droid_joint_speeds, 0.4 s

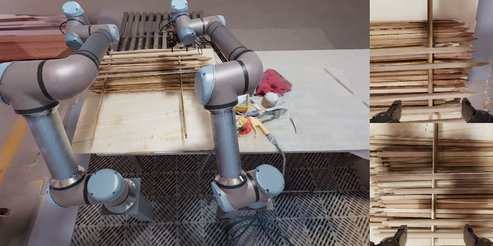R joints 105 -47 56 -113 -93 13, 783 19 193, 26 1 -97, -4 100 0, 81. L joints 93 -59 74 -121 -90 3, 756 479 197, 27 1 -96, -1 100 0, 87. Camera -188 22 944, 52 -2 -85, -3 -100 0

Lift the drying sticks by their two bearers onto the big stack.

[0.03, -0.17, 0.20, -0.26, -0.06, 0.00, 0.00, 0.00, -0.17, 0.17, -0.22, -0.01, 0.00, 0.00]
